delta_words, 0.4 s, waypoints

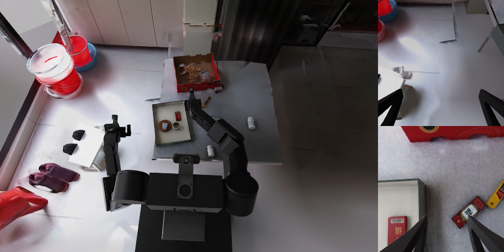R 30 1184 778, -8 84 53, 99 2 12, 50. L -394 1155 609, 0 62 78, 100 3 -2, 99. Camera 1255, 1 88 47, 100 -1 0

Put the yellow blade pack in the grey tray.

R right 99 down 7 away 61 tipaway 5 cw 25 tipright 1 open 1 L right 0 tipaway 0 close 1
